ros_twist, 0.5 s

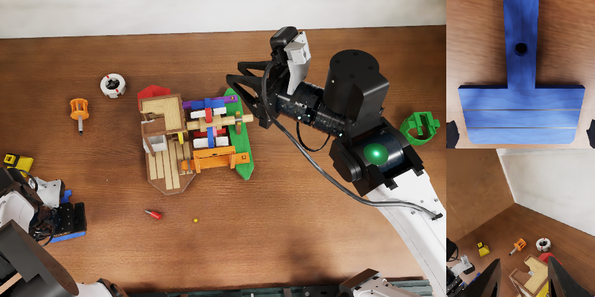R 342 -8 417, 56 80 -22, 76 -60 -25, 32. L 190 401 23, 2 1 -100, 19 -98 0, 94. Camera 19 32 914, 37 -2 -93, -4 -100 0

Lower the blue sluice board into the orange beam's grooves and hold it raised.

right_twist: {linear: {x: 0.000, y: 0.000, z: 0.000}, angular: {x: 0.00, y: 0.00, z: 0.00}}
right_gripper: {position: 0.033}
left_twist: {linear: {x: 0.000, y: 0.000, z: -0.006}, angular: {x: 0.00, y: 0.00, z: 0.00}}
left_gripper: {position: 0.095}
